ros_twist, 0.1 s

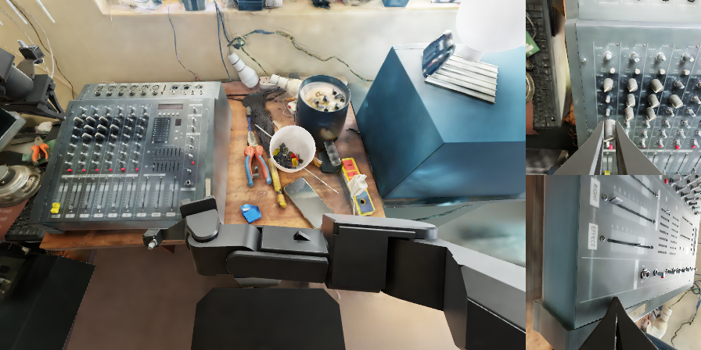R 429 173 114, 72 36 -59, 61 9 79, 0. L 615 504 210, 20 -1 -98, 3 -100 1, 11. Base. Camera 220 24 611, 50 0 -87, 0 -100 0

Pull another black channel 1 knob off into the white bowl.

right_twist: {linear: {x: 0.000, y: -0.006, z: 0.000}, angular: {x: 0.00, y: 0.00, z: 0.00}}
right_gripper: {position: 0.000}
left_twist: {linear: {x: 0.005, y: -0.154, z: 0.033}, angular: {x: -0.03, y: -0.09, z: -0.10}}
left_gripper: {position: 0.000}
cmd_vel: {linear: {x: 0.000, y: 0.000}, angular: {z: 0.00}}
